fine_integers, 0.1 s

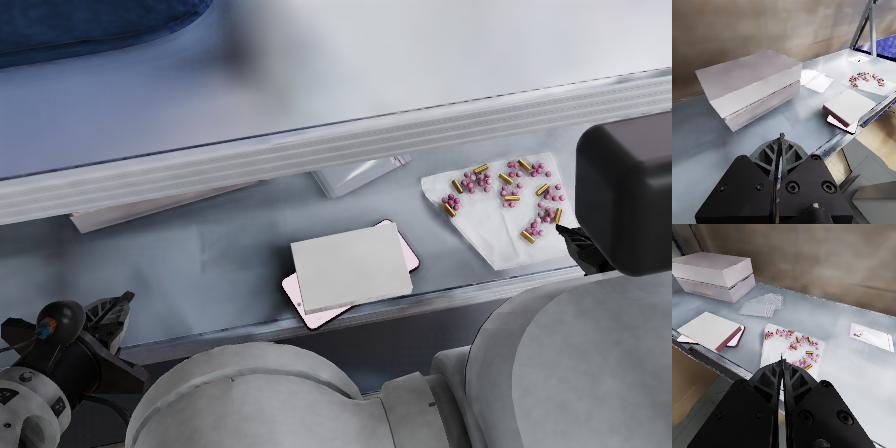R 266 -141 110, 72 35 -60, 44 -90 1, 0. L 276 334 122, 69 -41 -59, -52 -86 -2, 0. Camera -30 170 947, 39 -7 -92, -19 -98 0
26605,-14050,11001,-25802,-6024,-12939,0,27591,33440,12230,25155,-7122,12806,0

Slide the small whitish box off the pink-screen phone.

27018,-12865,10520,-25451,-6923,-12603,0,27744,31980,11623,25021,-7400,12591,0
